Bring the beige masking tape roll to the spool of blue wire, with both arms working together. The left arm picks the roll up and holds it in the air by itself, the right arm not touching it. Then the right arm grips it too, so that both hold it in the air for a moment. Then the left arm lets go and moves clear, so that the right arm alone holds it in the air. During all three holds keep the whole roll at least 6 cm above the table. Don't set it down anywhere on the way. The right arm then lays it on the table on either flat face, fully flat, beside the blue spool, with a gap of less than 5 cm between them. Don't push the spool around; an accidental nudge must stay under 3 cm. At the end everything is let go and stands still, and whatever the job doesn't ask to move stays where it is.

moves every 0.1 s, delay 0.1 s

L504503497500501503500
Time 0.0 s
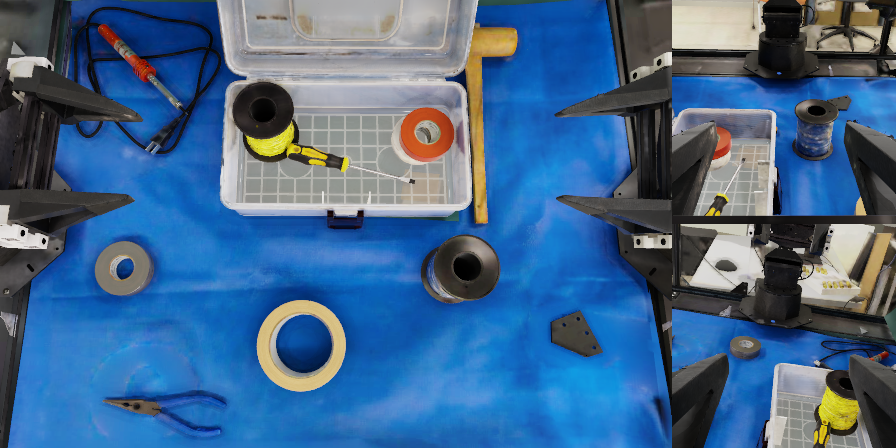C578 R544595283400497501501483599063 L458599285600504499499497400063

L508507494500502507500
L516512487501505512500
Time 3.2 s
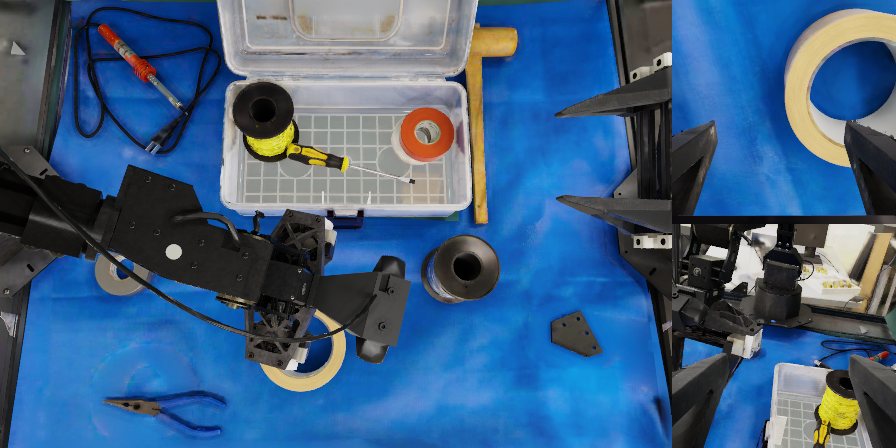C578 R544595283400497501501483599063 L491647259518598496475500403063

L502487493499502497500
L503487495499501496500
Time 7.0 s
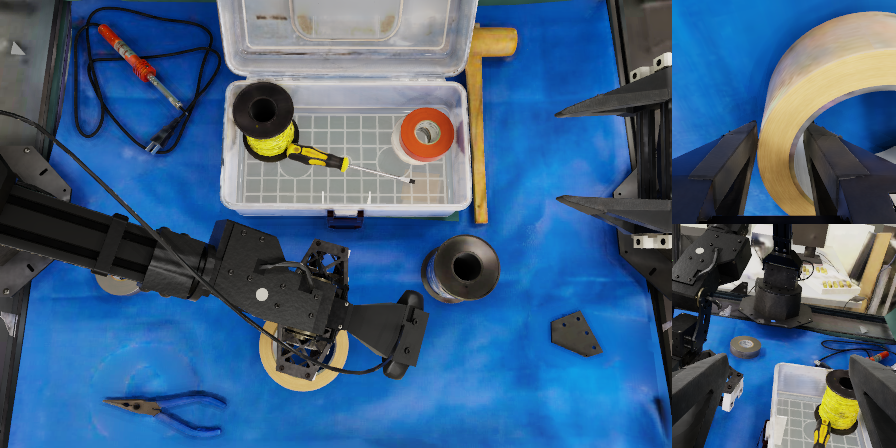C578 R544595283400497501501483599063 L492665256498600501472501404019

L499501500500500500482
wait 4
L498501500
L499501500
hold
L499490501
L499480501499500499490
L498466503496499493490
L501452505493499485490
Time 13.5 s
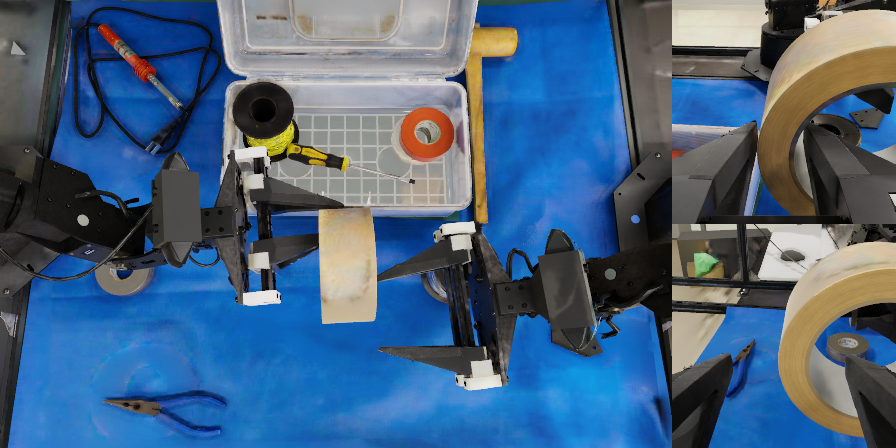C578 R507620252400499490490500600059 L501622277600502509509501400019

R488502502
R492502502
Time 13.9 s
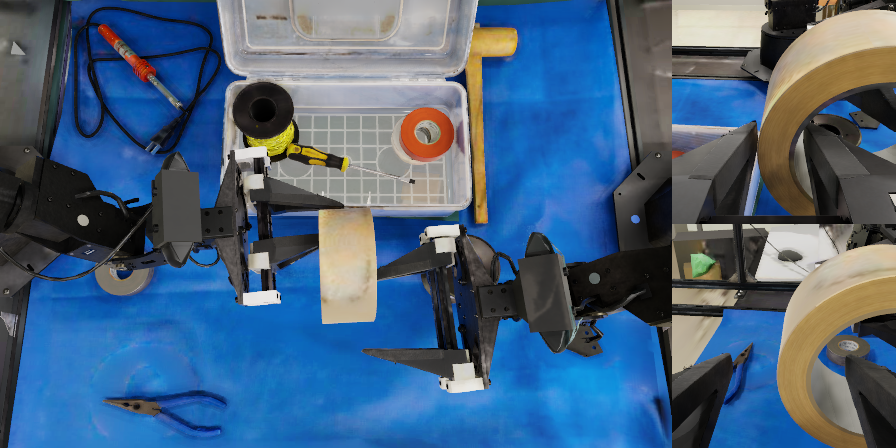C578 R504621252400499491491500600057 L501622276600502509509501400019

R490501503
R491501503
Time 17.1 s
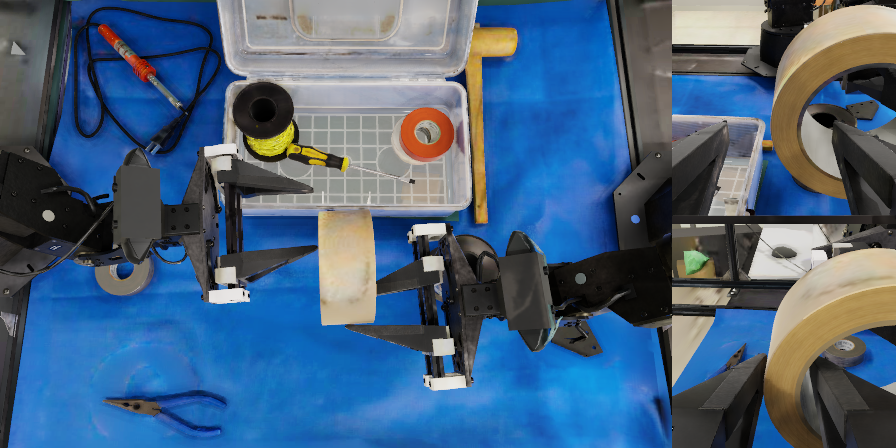C578 R501621253400501493493500600021 L493621277600502507507501400050

L461495499500508501513
L460494501500509501507
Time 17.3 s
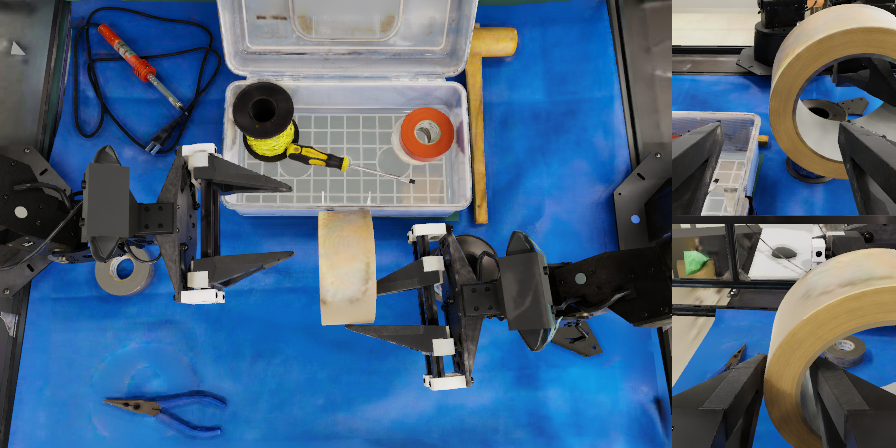C578 R501621253400501493493500600021 L485619275600501501501501400062

L463494505501507501500
L467495507501505502500
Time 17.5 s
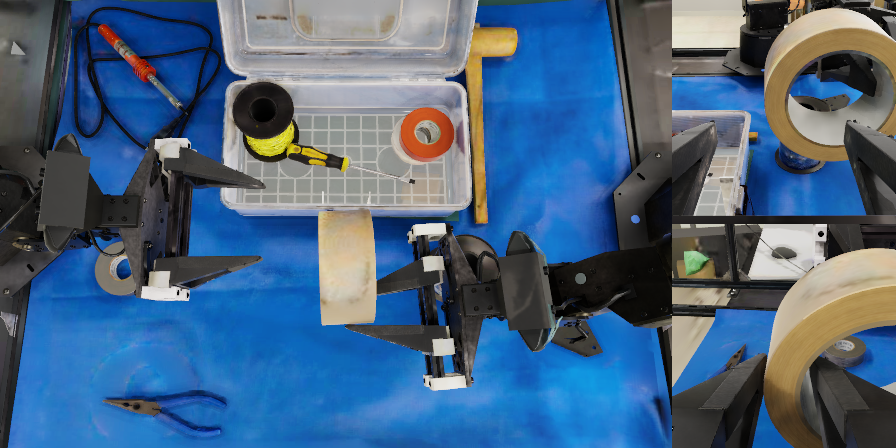C578 R501621253400500493493500600021 L480618276600501498498500400063

L472496506501504502500
L477499505501503502500
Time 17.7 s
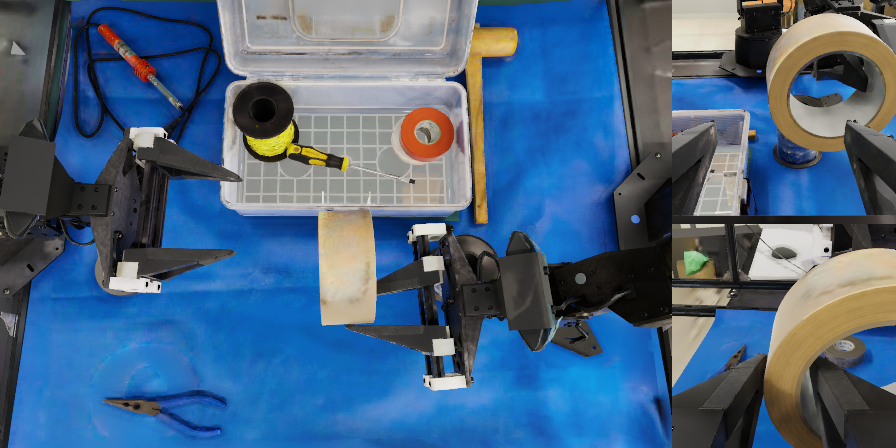C578 R501621253400500493493500600021 L474615277600500494494500400063

L482501504500502502500
L488504503
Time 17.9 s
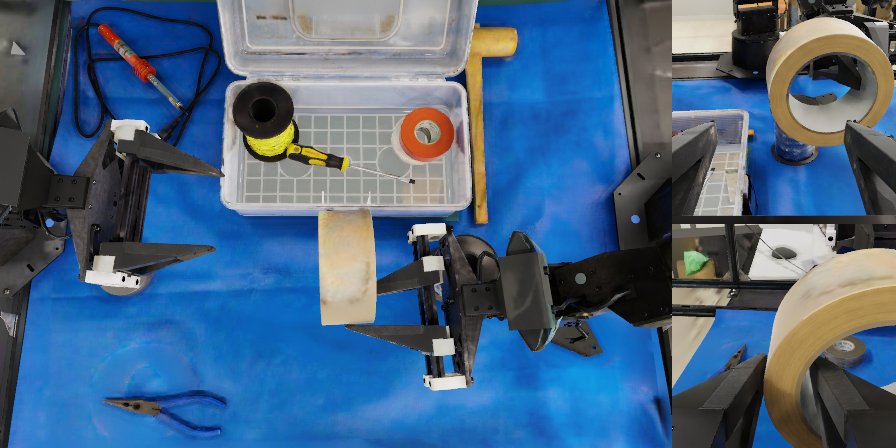C578 R501621253400500493493500600021 L470613277600500492492500400063

L491505503
L491504504
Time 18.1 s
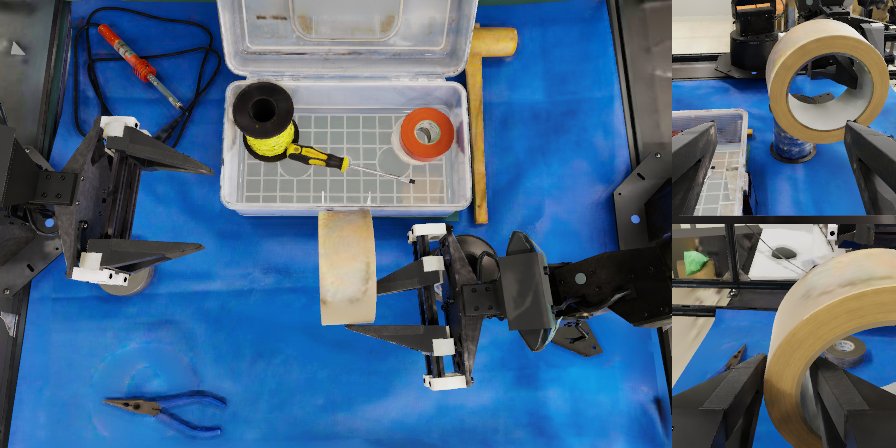C578 R501621253400500493493500600021 L469613277600500492492500400063

L491503504
L492503504501500503500
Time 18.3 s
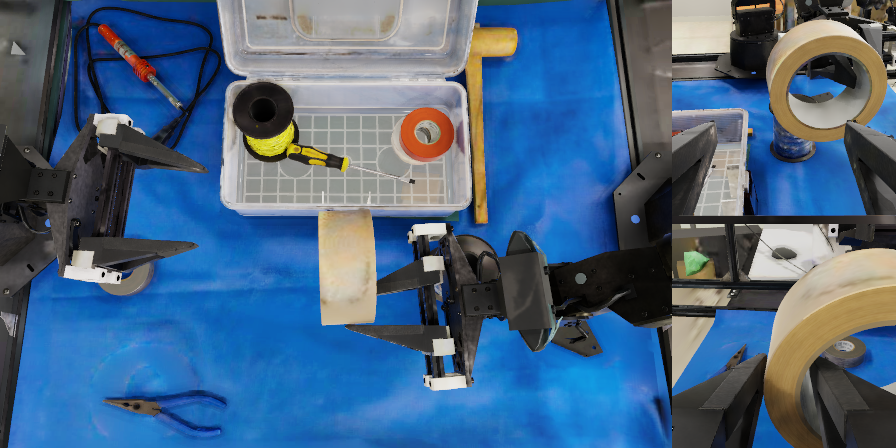C578 R501621253400500493493500600021 L468612278600500492492500400063

L492504504
L492504505
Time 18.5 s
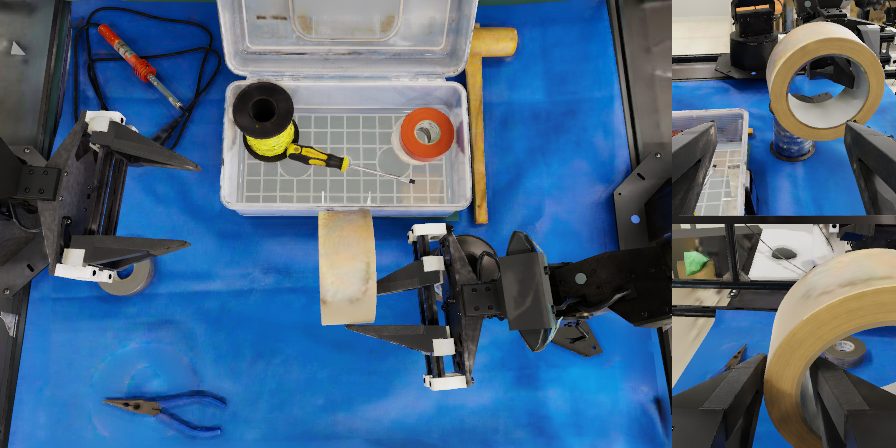C578 R501621253400500493493500600021 L466611278600500491491501400063

L494505504
L497507502
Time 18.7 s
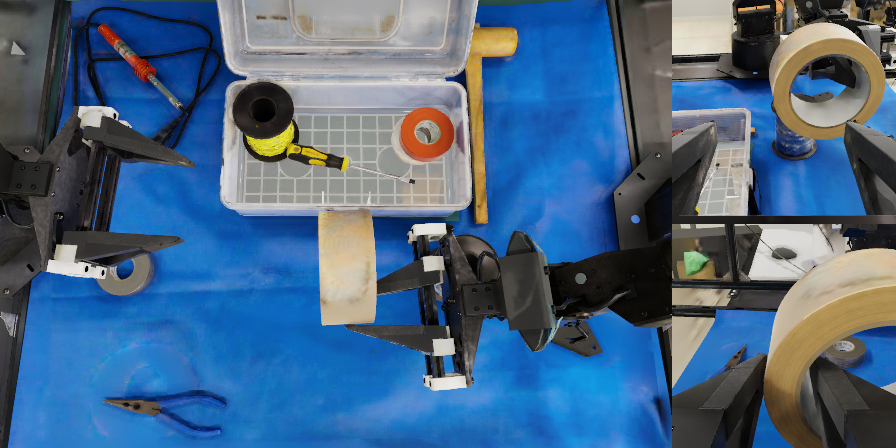C578 R501621253400500493493500600021 L465611279600500491491501400063

L499508502
L500508502
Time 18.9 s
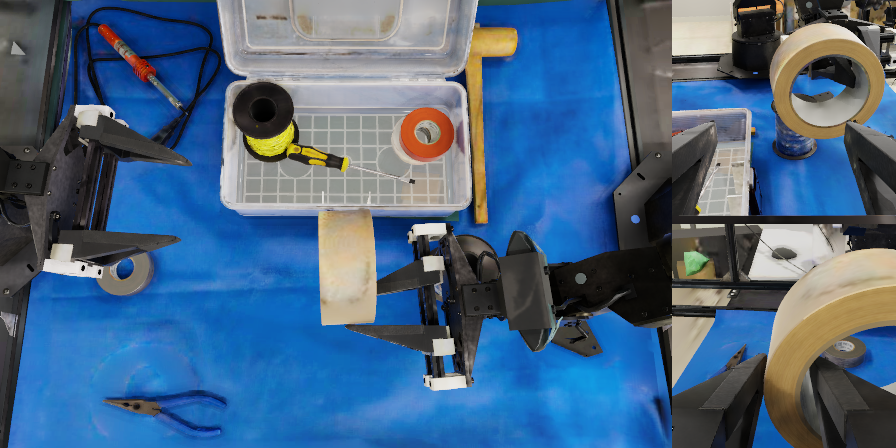C578 R501621253400500493493500600021 L465610279600500491491501400063

L500508502
L500508502
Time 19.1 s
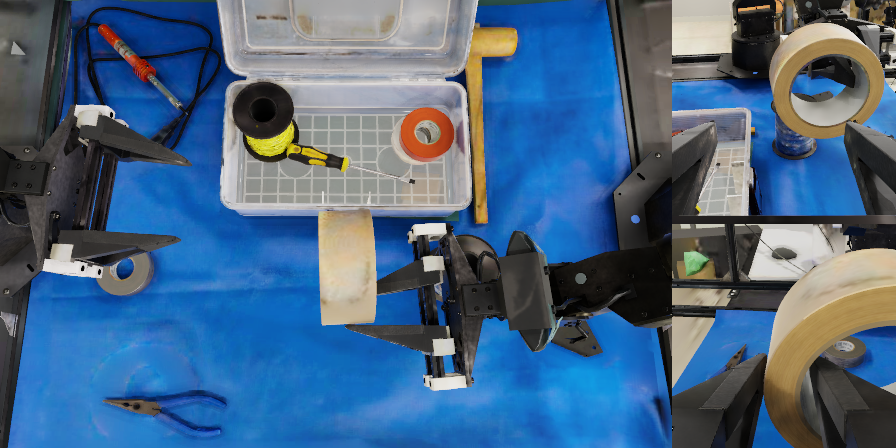C578 R501621253400500493493500600021 L465611279600500491491501400063

L500507501
L500505501
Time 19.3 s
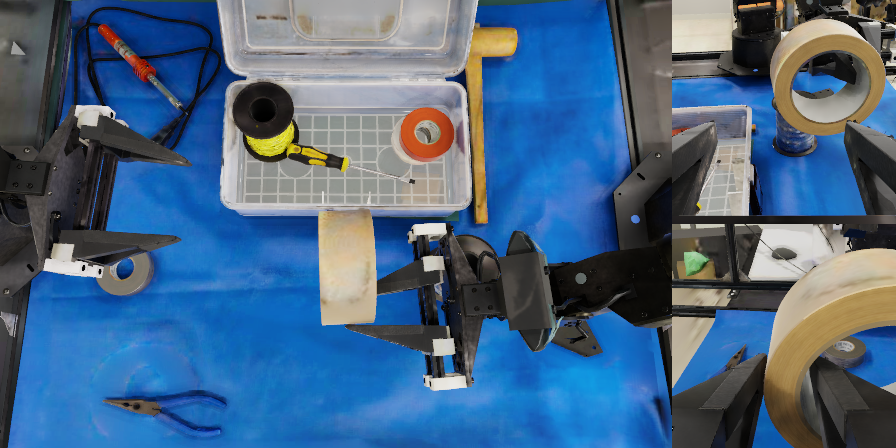C578 R501621253400500493493500600021 L465611279600501491491501400063

L500503501
hold
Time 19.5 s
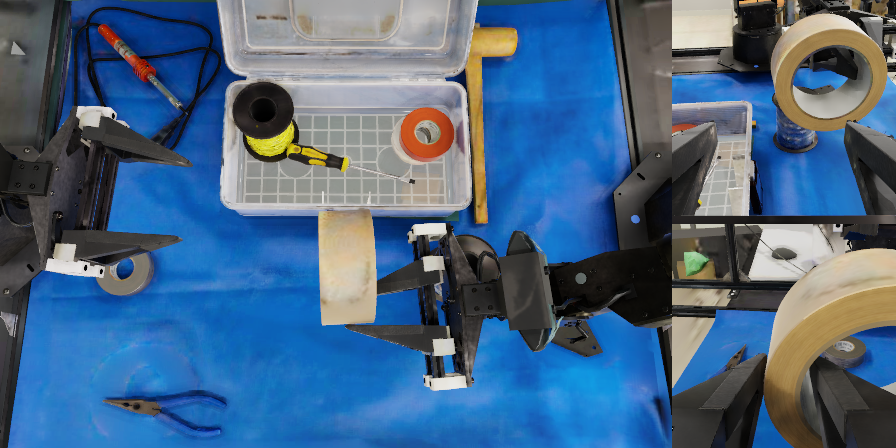C578 R501621253400500493493500600021 L465612279600502492492501400063

hold
hold
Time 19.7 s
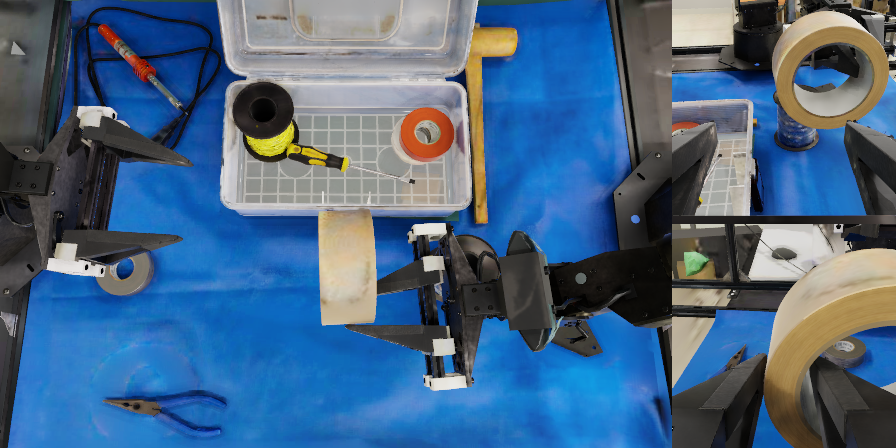C578 R501621253400500493493500600021 L465612279600502492492501400063

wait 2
R502500499501498497490
R503500498501497494490
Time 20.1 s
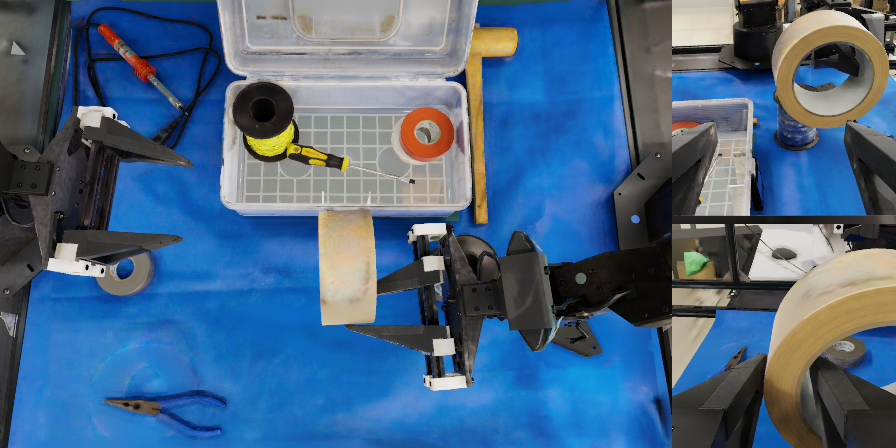C578 R501621253400501493493500600021 L465613279600503492492501400063

R506503496503495488490
R508505498504494483490
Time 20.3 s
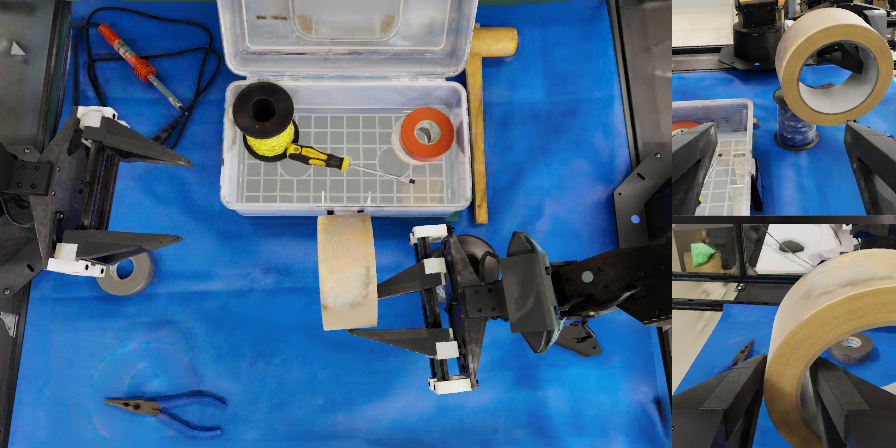C578 R502621251401507489489500599021 L465613279600502492492501400063

R509507497505492481490
R508507498505492480490
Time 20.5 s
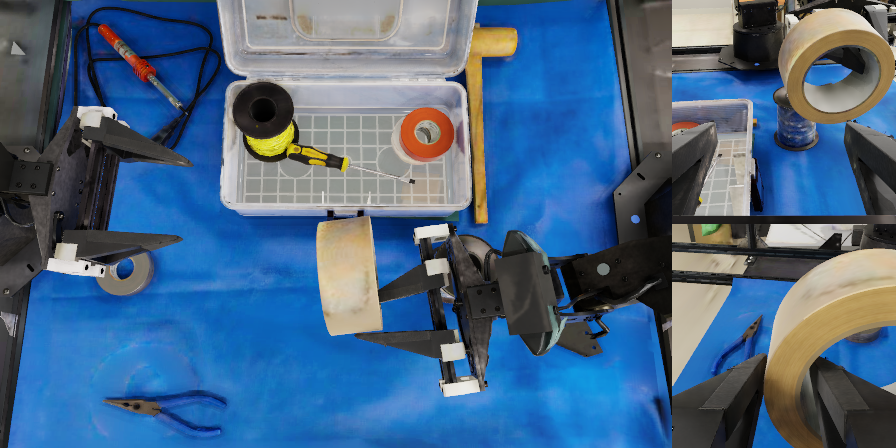C578 R504622250403519484484500599021 L465613279600502492492501400063

R507507497505493480490
R507507497504493480490
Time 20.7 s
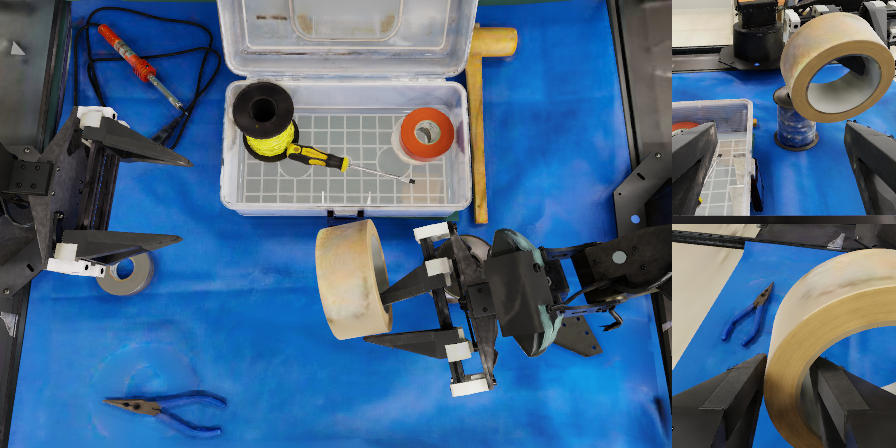C578 R505623250406528481480499598021 L465613279600502492492501400063

R507509496504493480490
R506511497505494480490
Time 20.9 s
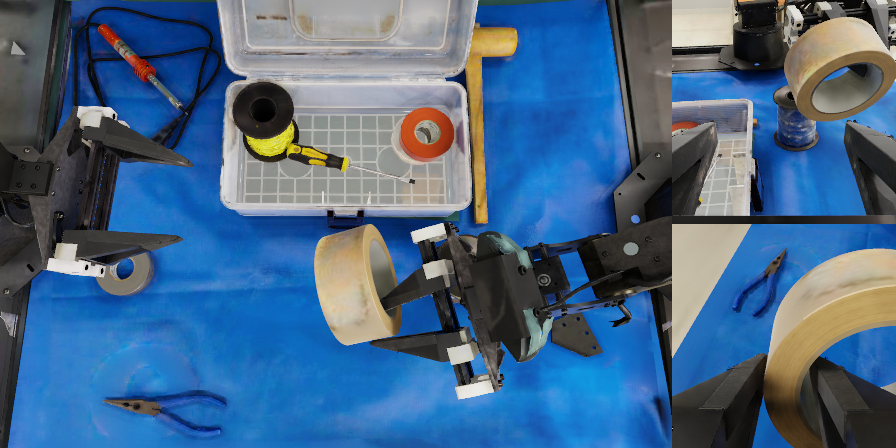C578 R507625249411540477475500597021 L465613279600502492492501400063

R505511498505495480490
R506512498504495480490
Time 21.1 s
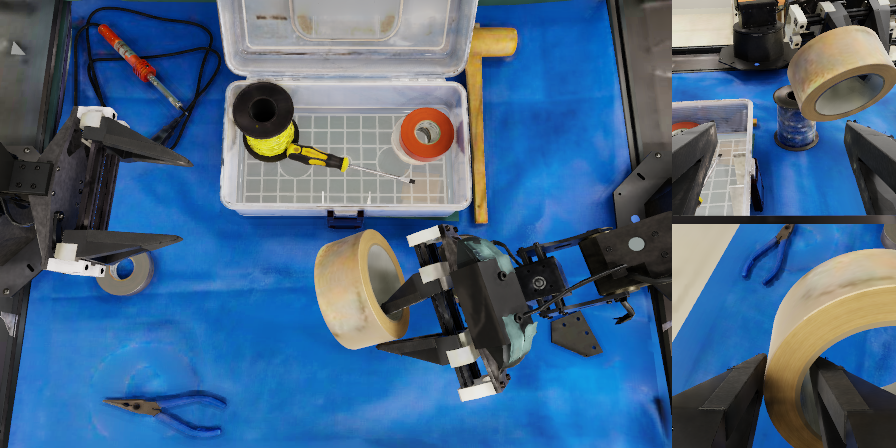C578 R509627248418551475471500596021 L465613279600502492492501400063

R505513499504496479490
R505515498503497478490
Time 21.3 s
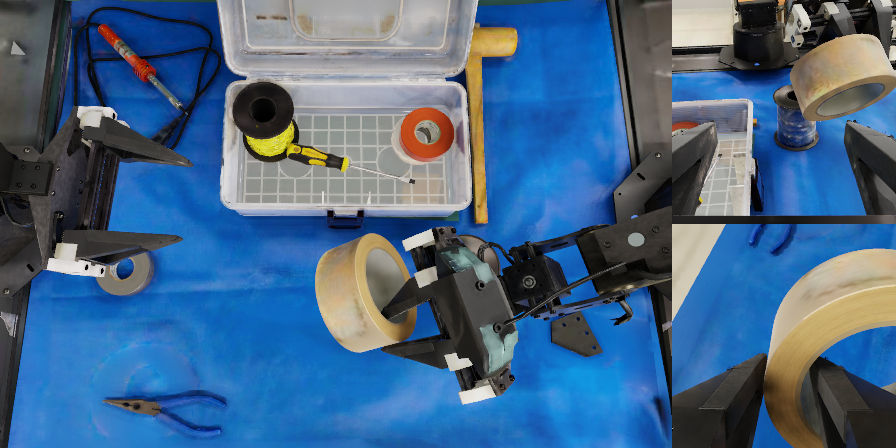C578 R510628247425561474468501595021 L465613279600502492492501400063

R504519498504497478490
R505520498505497478490
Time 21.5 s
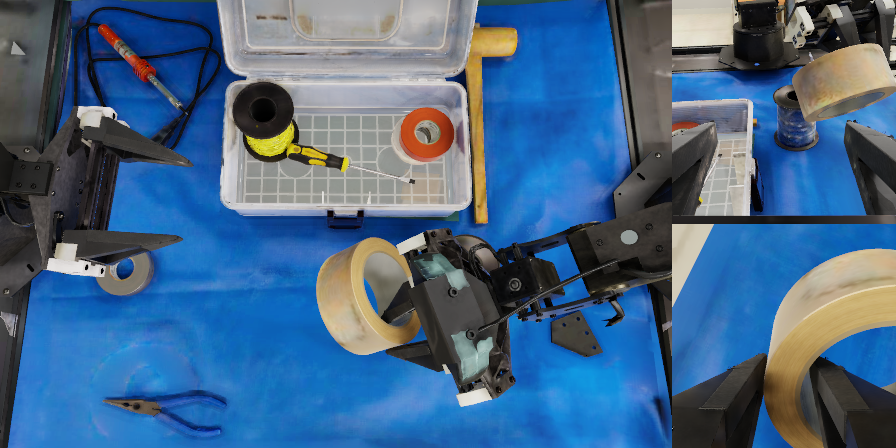C578 R512631246437573474465503594021 L465613279600502492492501400063

R504521500505499478490
R503522499505499478490
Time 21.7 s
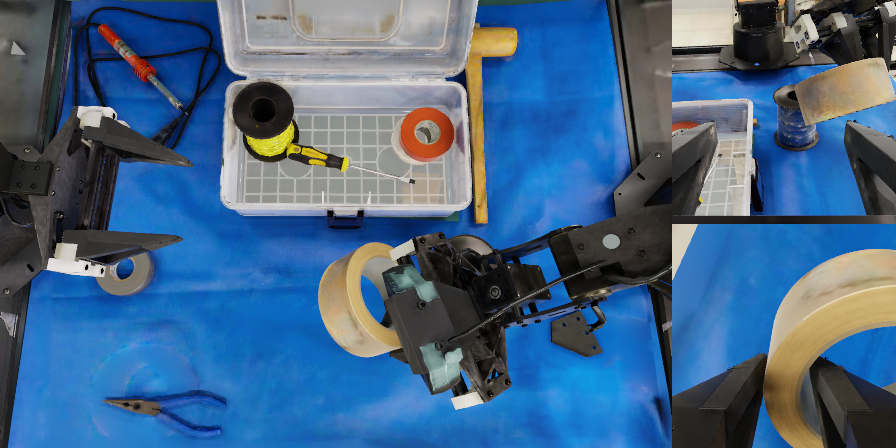C578 R513635246447581475464505593021 L465613279600502492492501400063

R503523499506499478490
R503522500506500478490
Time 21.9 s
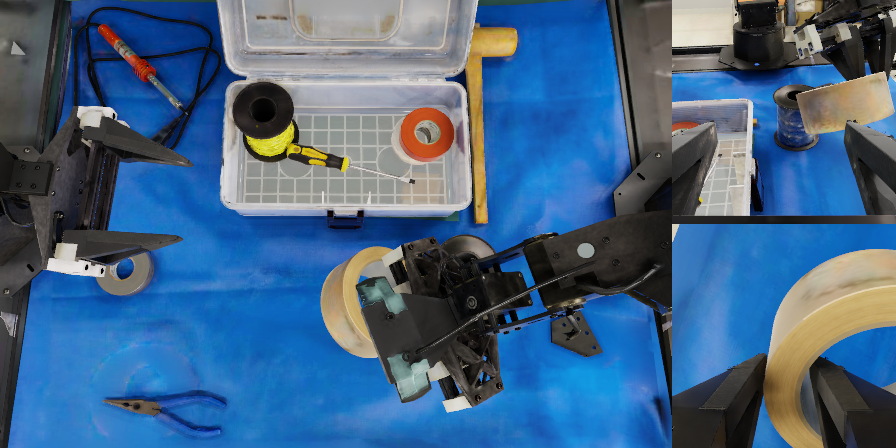C578 R513638245458588478464506593021 L465613279600502492492501400063

R504523500507500479490
R504523500508500479490
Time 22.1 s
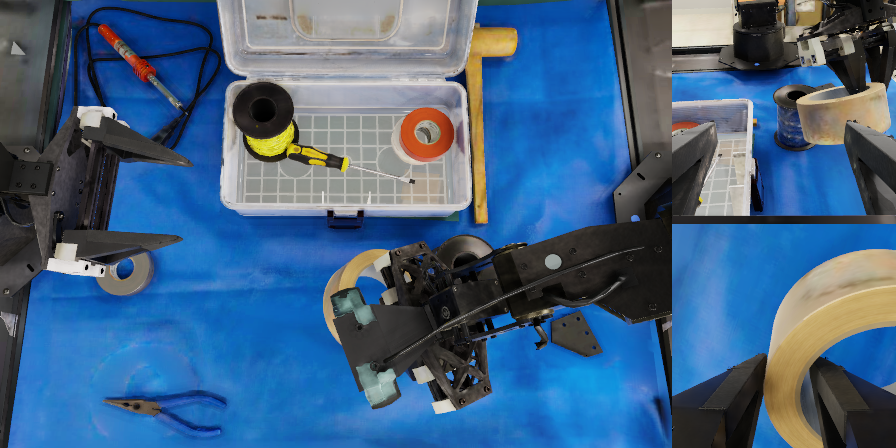C578 R514641245467592480465507593021 L465613279600502492492501400063

R503523498508500479490
R504524497509500479490
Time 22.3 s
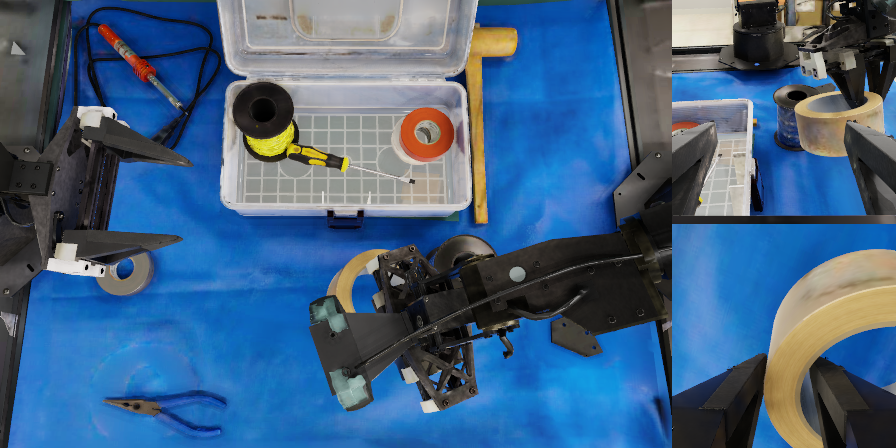C578 R514646246482597486466507594021 L465613279600502492492501400063

R503526497507499483490
R503526496506499487490
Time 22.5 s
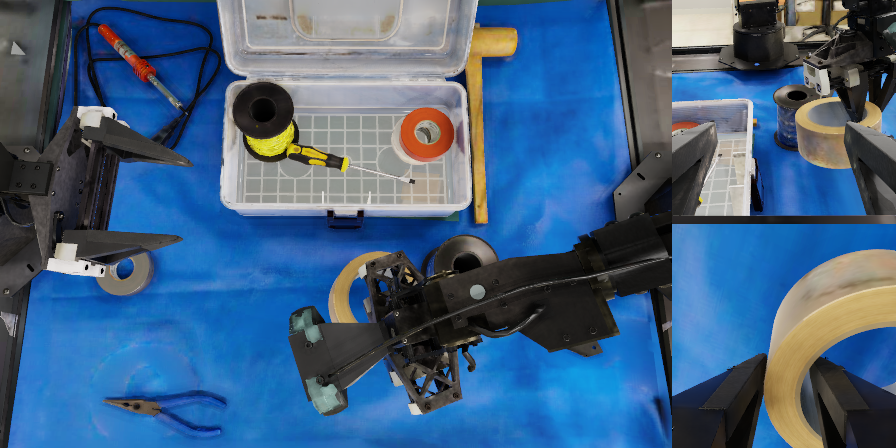C578 R515649246490599490467506594021 L465613279600502492492501400063

R502524497505500490490
R503520498504500492490
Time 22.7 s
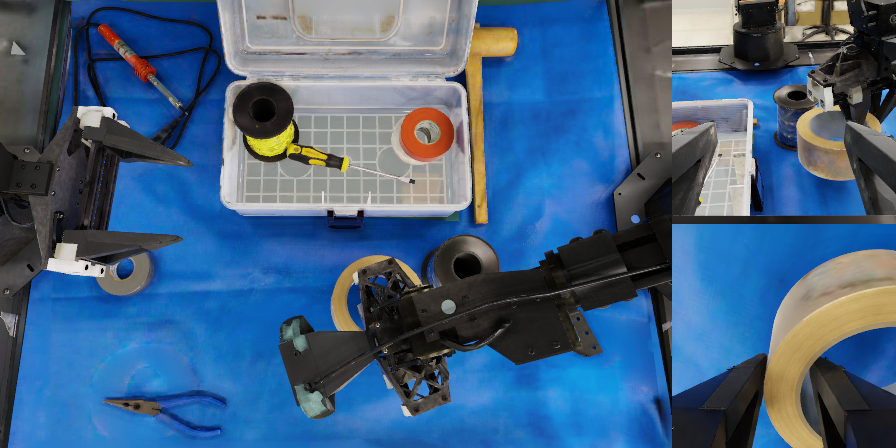C578 R515655246498600494467505594021 L465613279600502492492501400063

R503513497502500495490
R502510498501500497490
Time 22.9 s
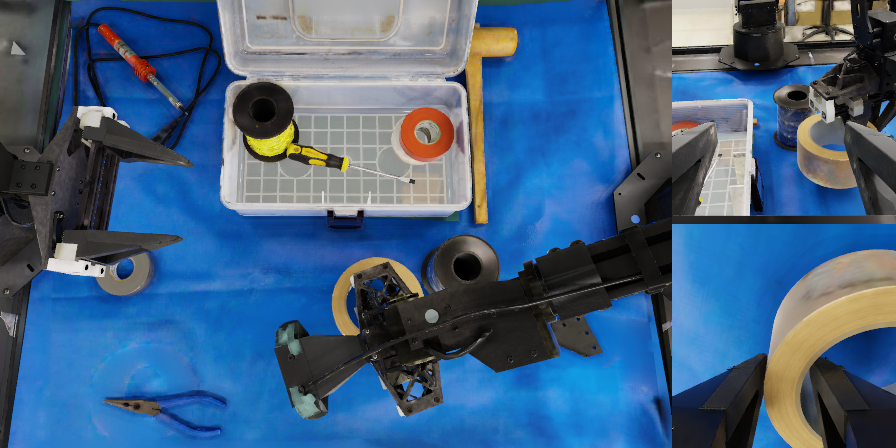C578 R515657246502600496467505594021 L465613279600502492492501400063

R501510498
R501510497
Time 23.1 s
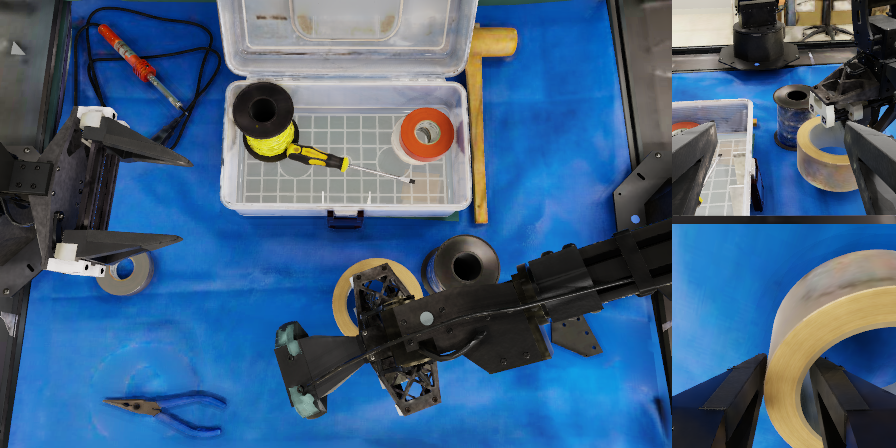C578 R515658246502600496467505594021 L465613279600502492492501400063

R501510498
R502510498
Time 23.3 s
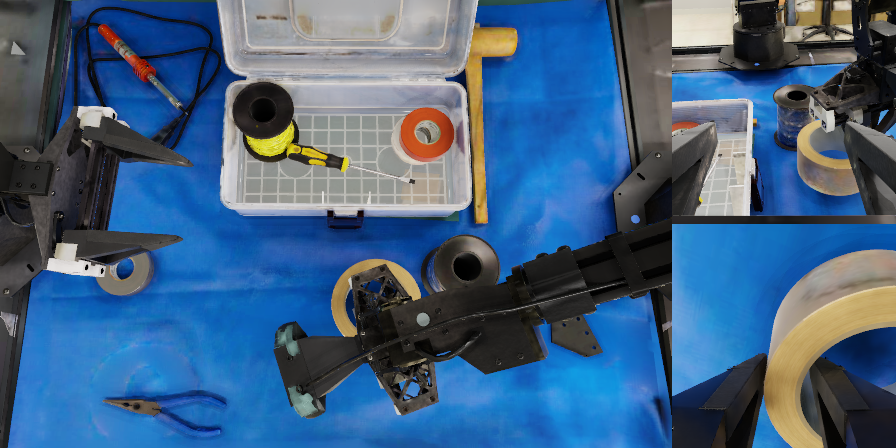C578 R515660246502600496467504594021 L465613279600502492492501400063

R503510498
R504510499
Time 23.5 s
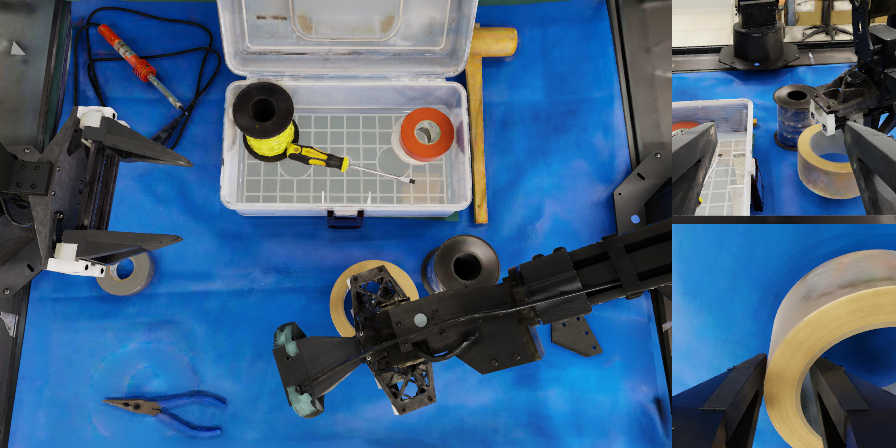C578 R514661246501600496467504594021 L465613279600502492492501400063

R505508499
R506506499
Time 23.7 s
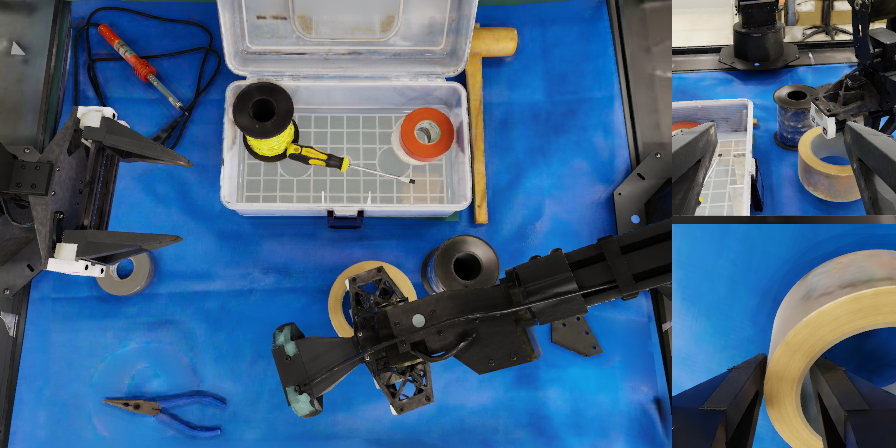C578 R514662245501600496467504594021 L465613279600502492492501400063

R506505499
R507505499
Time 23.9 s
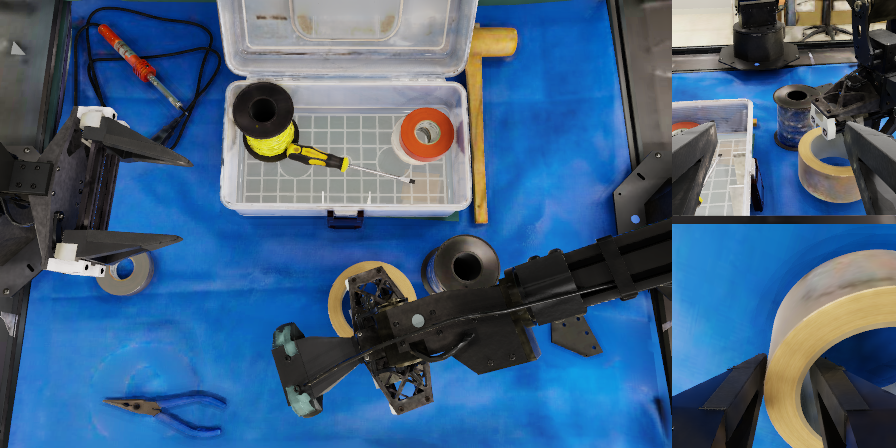C578 R514662245501600496467504594021 L465613279600502492492501400063

R506505499
R505503499
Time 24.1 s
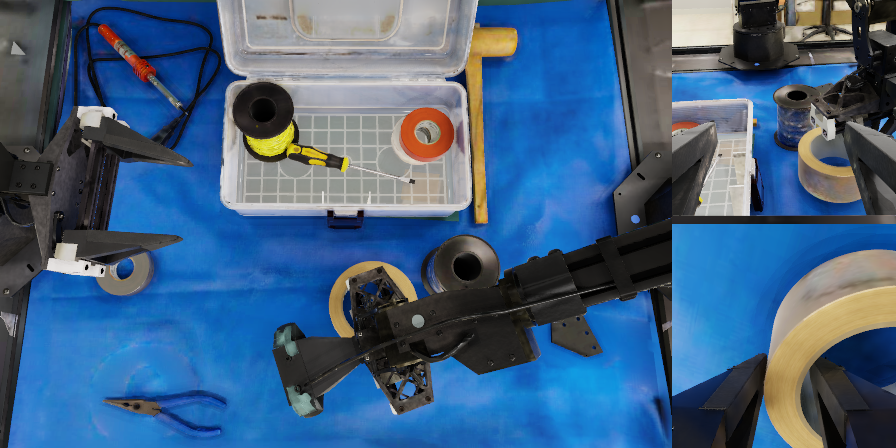C578 R514662245501600496467504594021 L465613279600502492492501400063

R504502499
R502501500
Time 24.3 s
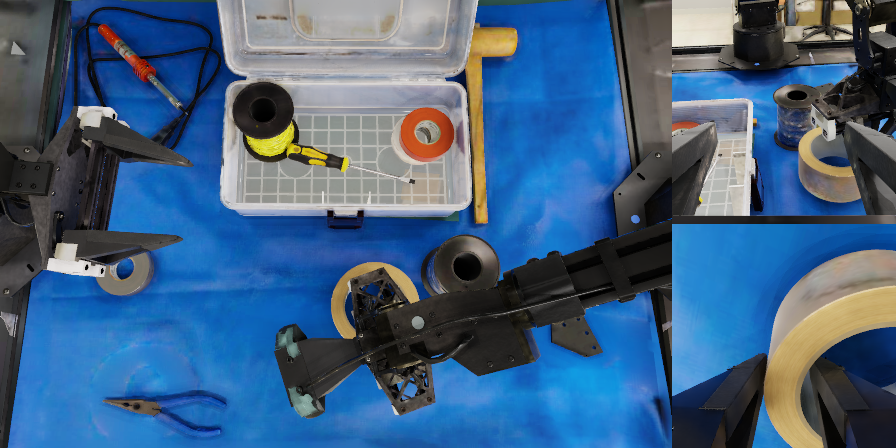C578 R515663245503600496467505594021 L465613279600502492492501400063

hold
hold
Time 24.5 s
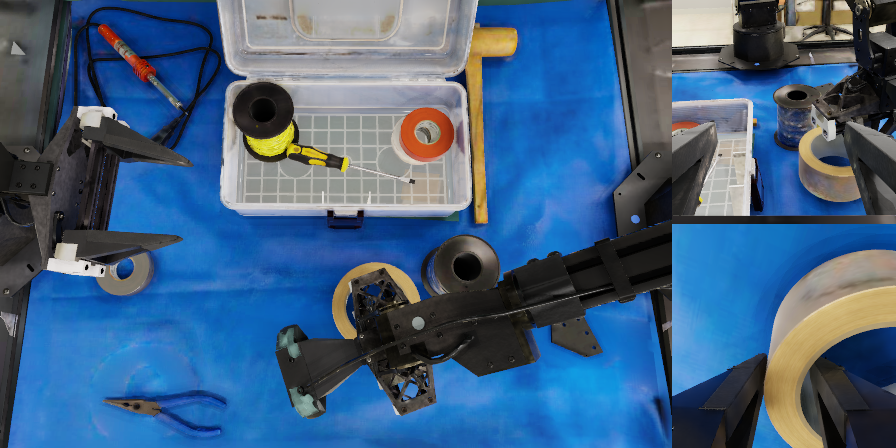C578 R515663245503600496467505594021 L465613279600502492492501400063

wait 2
R500502500
R500505500
R500507500
R500508499
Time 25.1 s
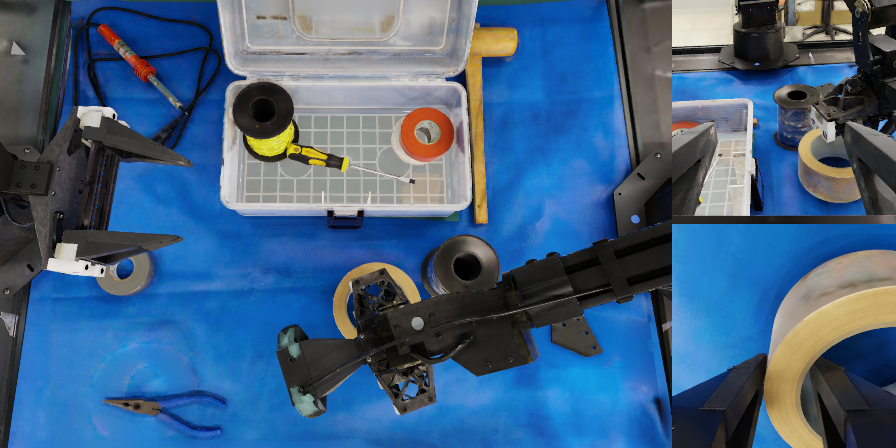C578 R516664245503600496467505594021 L465613279600502492492501400063

R500508500
R500507500
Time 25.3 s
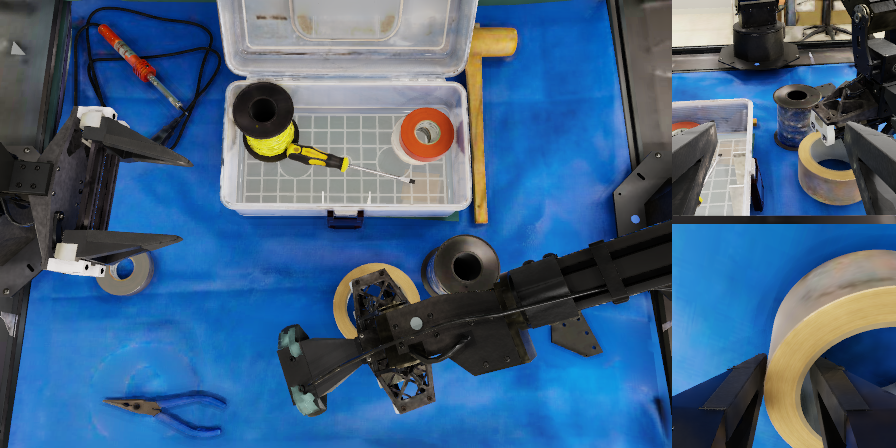C578 R516665245503600496467505594021 L465613279600502492492501400063

R500508500
R500500500
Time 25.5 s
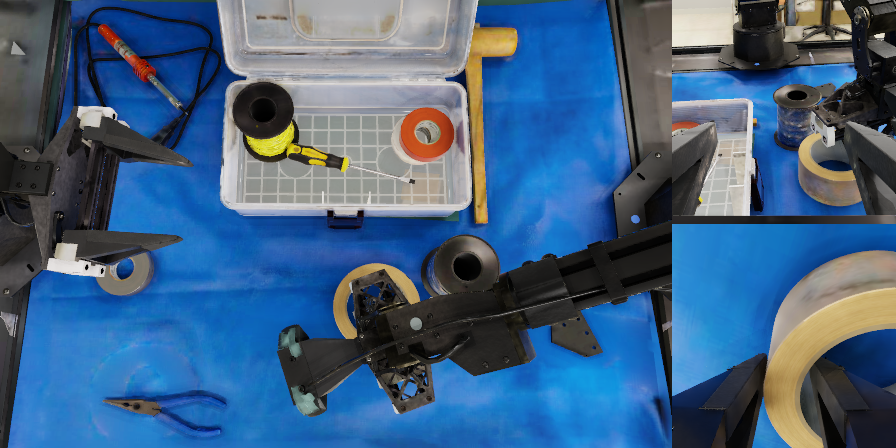C578 R515666245503600496467505594021 L465613279600502492492501400063

R500500500
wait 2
R501501500500500500520
R500501500500500500520
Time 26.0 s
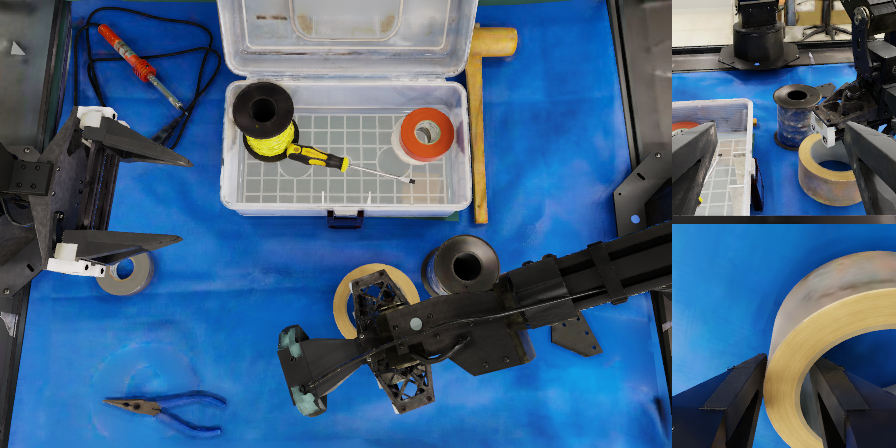C578 R515666245503600496467505594023 L465613279600502492492501400063

R500501500500500500517
hold
